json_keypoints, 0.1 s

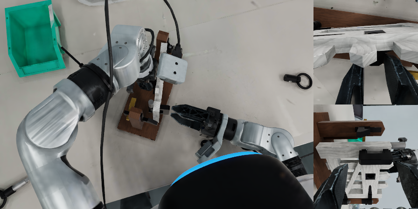R 220 -37 101, 57 82 -1, 1 0 100, 59. L 305 0 104, -7 -14 -99, -88 47 0, 20. Camera 91 48 675, 27 -8 -96, -30 -95 0
{"right": {"points": [150.8, -134.8, 102.4, 219.5, -36.8, 61.6, 220.2, -36.5, 141.1]}, "left": {"points": [313.4, 17.4, 222.8, 287.0, 9.9, 104.3, 322.2, -9.0, 104.4]}}

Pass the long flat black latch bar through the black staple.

{"right": {"points": [150.0, -162.1, 123.6, 208.6, -61.0, 75.3, 202.9, -51.4, 154.4]}, "left": {"points": [313.4, 17.3, 222.9, 295.8, 5.1, 104.4, 313.4, -4.3, 104.5]}}
